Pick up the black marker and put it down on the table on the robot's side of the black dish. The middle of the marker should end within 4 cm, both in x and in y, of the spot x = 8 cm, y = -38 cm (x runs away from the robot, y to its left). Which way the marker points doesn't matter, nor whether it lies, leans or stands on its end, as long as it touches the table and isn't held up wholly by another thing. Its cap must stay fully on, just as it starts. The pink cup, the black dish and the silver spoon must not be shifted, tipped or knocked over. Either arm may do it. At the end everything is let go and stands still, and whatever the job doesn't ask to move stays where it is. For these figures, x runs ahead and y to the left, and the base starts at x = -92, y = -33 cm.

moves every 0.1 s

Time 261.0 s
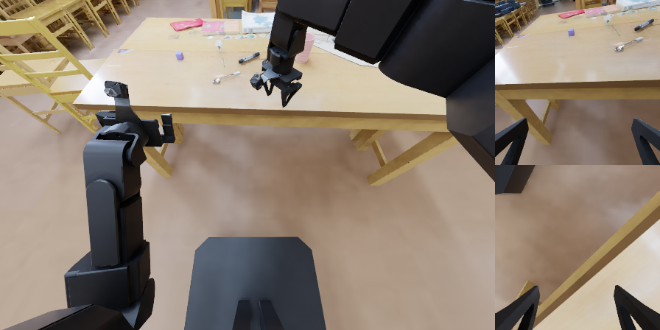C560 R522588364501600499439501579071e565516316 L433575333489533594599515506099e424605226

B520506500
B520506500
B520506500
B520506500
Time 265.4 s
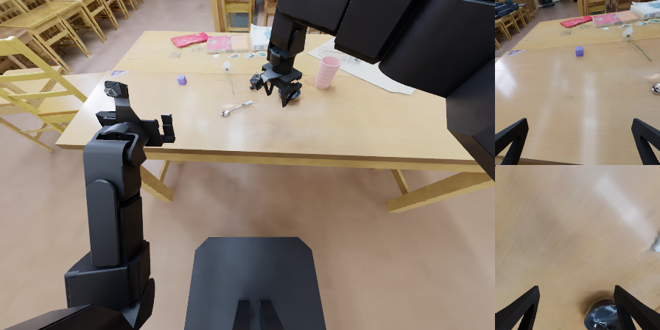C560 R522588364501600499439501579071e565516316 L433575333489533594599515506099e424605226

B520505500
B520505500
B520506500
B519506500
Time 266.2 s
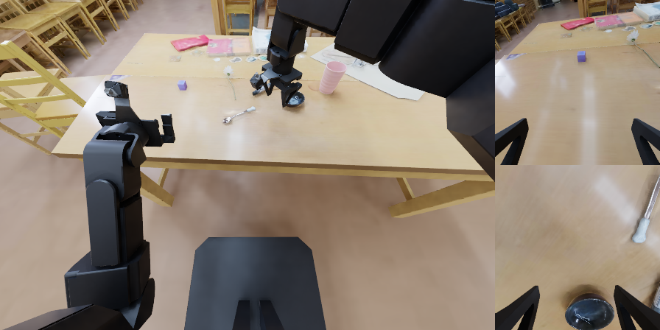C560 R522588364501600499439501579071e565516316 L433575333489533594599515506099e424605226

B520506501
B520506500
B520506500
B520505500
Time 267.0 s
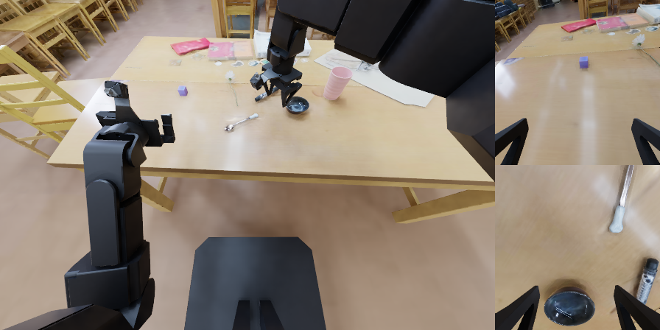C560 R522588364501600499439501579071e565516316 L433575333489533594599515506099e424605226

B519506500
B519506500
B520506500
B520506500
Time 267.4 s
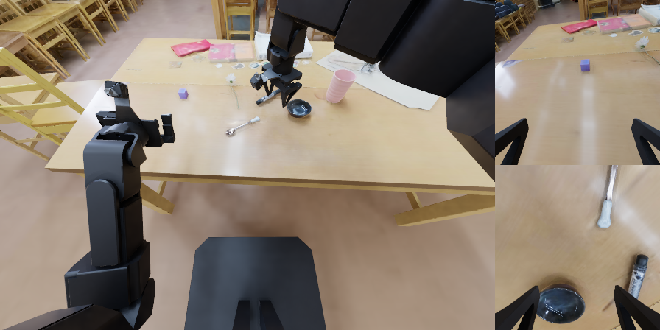C560 R522588364501600499439501579071e565516316 L433575333489533594599515506099e424605226

B520506500
B520506500
B520506500
B520506500
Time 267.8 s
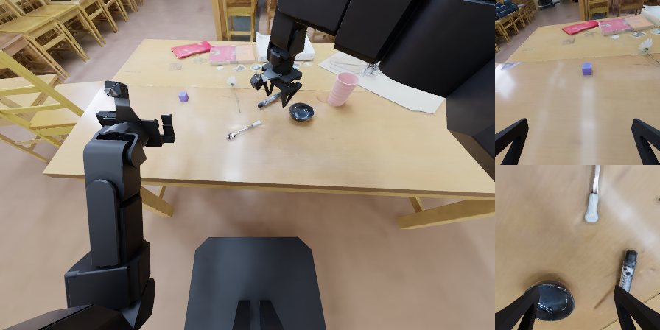C560 R522588364501600499439501579071e565516316 L433575333489533594599515506099e424605226

B520505500
B520505500
B520505500
B520506500
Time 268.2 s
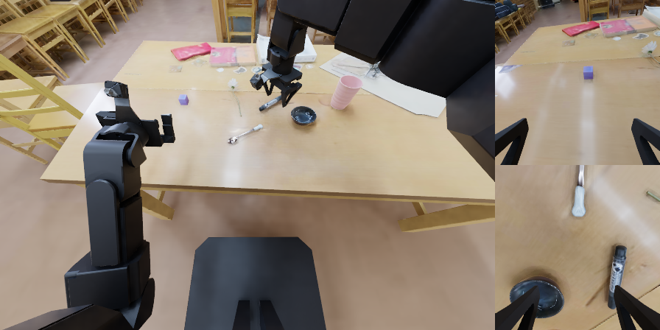C560 R522588364501600499439501579071e564516316 L433575333489533594599515506099e424605226

B519506500
B519506500
B519506500
B520506500
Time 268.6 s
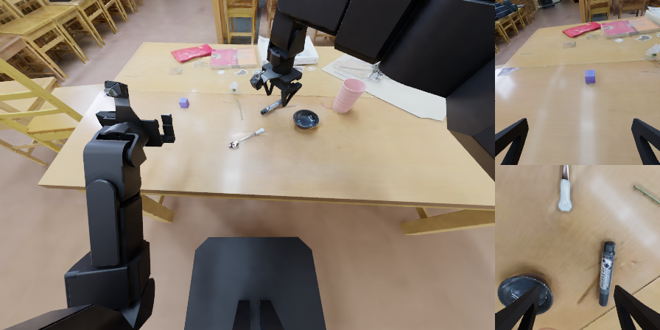C560 R522588364501600499439501579071e565516316 L433575333489533594599515506099e424605226

B520506500
B520506500
B520506500
B520506500
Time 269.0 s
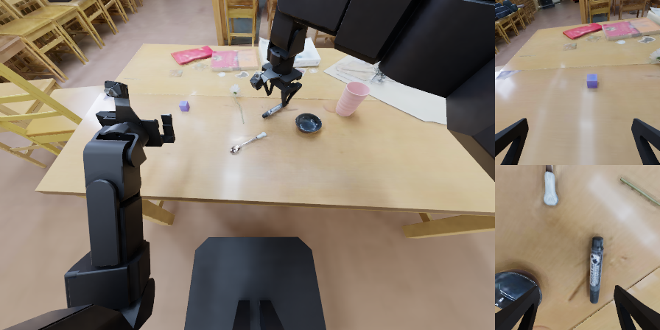C560 R522588364501600499439501579071e565516316 L433575333489533594599515506099e424605226

B520505500
B520505500
B520505500
B515504500
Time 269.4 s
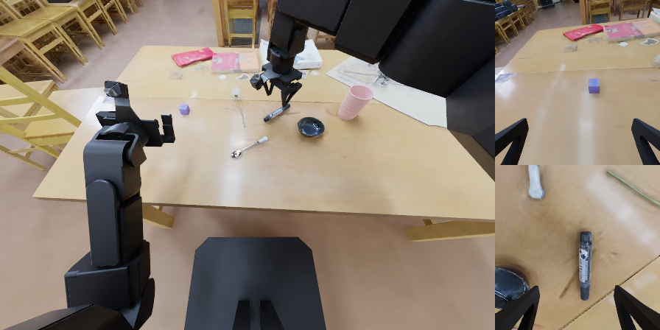C560 R522588364501600499439501579071e565516316 L433575333489533594599515506099e424605226

B510503500
B505502500
hold
hold
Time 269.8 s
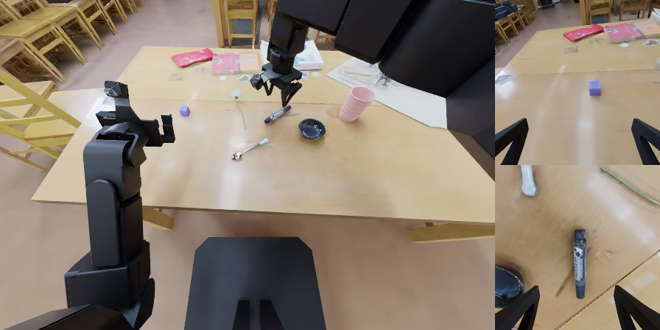C560 R522588364501600499439501579071e564516316 L433575333489533594599515506099e424605226

hold
R503509504501500500486
R507518509501499500486
R512527509500499499487
R513529508e484499501
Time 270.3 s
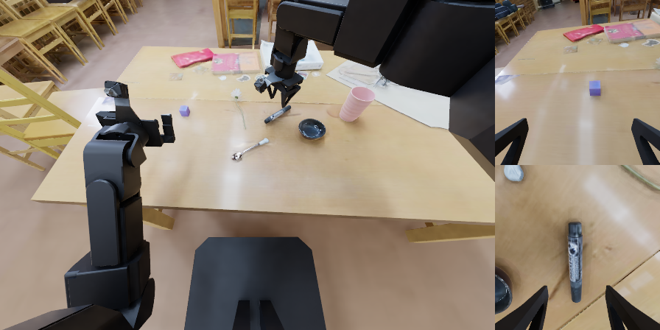C560 R524594368498600501438498579053e563516316 L433575333489533594599515506099e424605226

R507520505e485497501
R505517501500499496495
R499515502501499499495
R500518501
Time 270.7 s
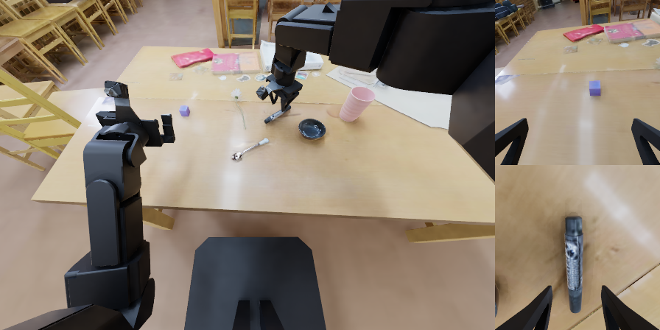C560 R526600370499600502438498578046e560517317 L433575333489533594599515506099e424605226

R501519500
R501519498
R500515498
R500512498e491502500
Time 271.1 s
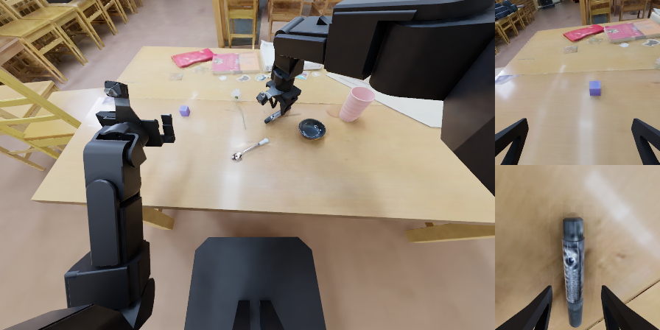C560 R526605370499600501438498578046e558519317 L433575333489533594599515506099e424605226

R500512498e491501500
R501508499
R499505500
R499505500
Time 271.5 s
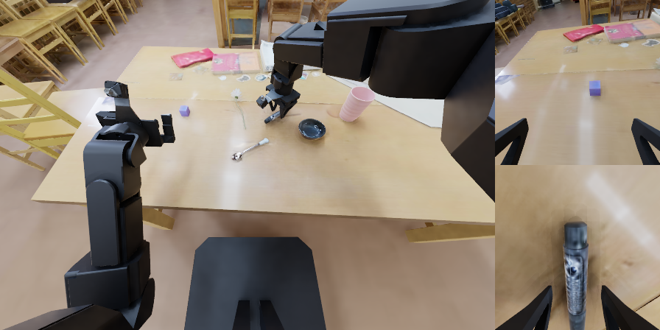C560 R526608369499600501438499578046e556520317 L433575333489533594599515506099e424605226

R498505500
R499506499
R499506498
R499506498
R499505497
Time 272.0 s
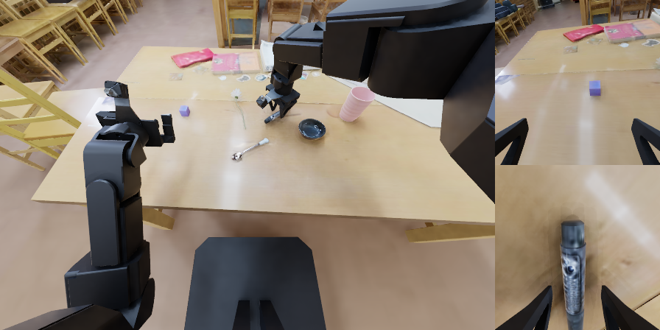C560 R526608370499600501438499578046e556520317 L433575333489533594599515506099e424605226

R499505498
R498504497499499500462
R499502499499499500462
R500500500500500500476
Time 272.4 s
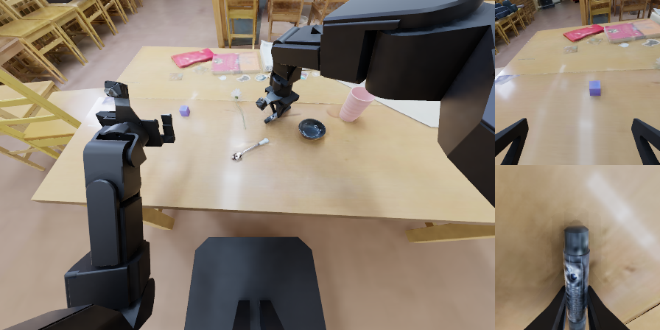C560 R526609369500600500437500578019e555520317 L433575333489533594599515506099e424605226

R501500501501500500490
R499500500500500501490
R500500499499500501490
hold
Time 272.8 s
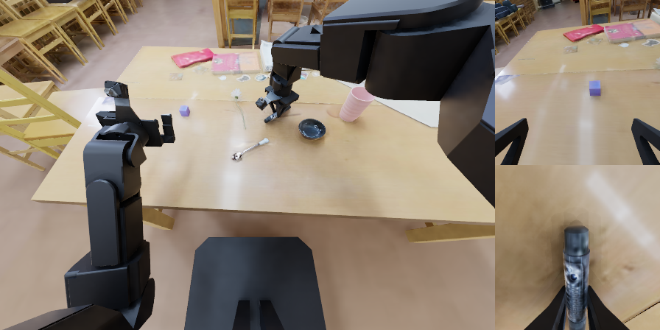C560 R526609370500600501437499578019e555520317 L433575333489533594599515506099e424605226

hold
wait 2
R500488500
R500476500
R502460494
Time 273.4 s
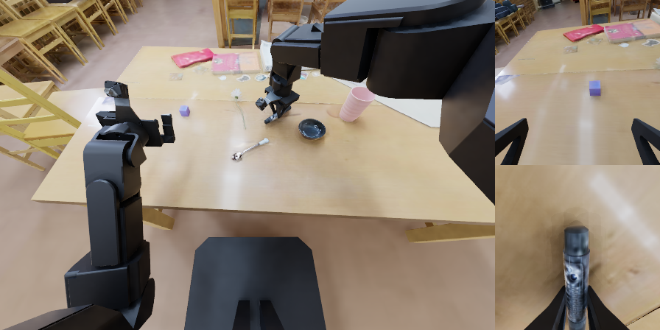C560 R526606367502600498437502578019e557519317 L433575333489533594599515506099e424605226

R507443493
R513456484502500502490
R514477474
R513492466499498503490e541486490
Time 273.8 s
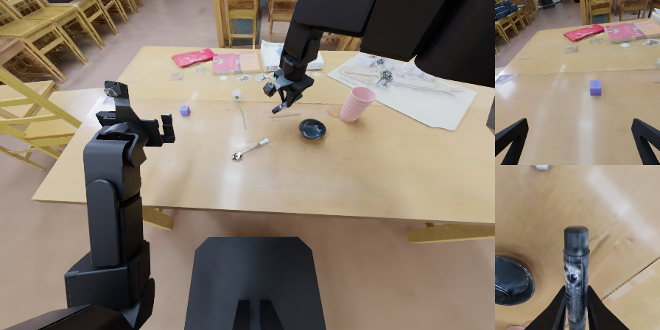C560 R531592361499600501439499580019e574511314 L433575333489533594599515506099e424605226

R515500464499498502490e534483489
R523497465501497496490
R518492468
R519495466
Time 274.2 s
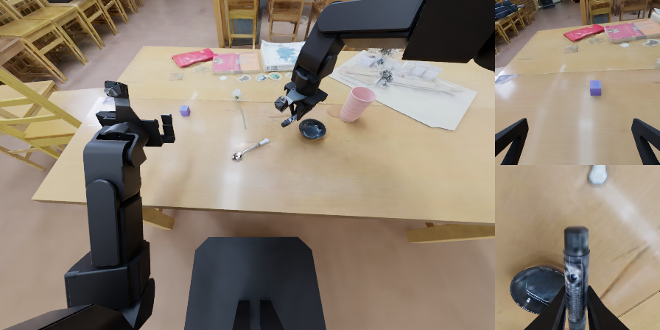C560 R537593349500600501439500579019e585508311 L433575333489533594599515506099e424605226

R519497464
R518495465
R517494466
R517494465
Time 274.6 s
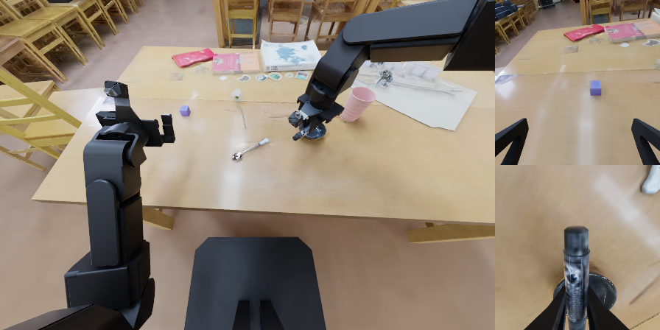C560 R545593334501600501438500579019e598506305 L433575333489533594599515506099e424605226

R518495465
R518497465
R517498465
R517498464
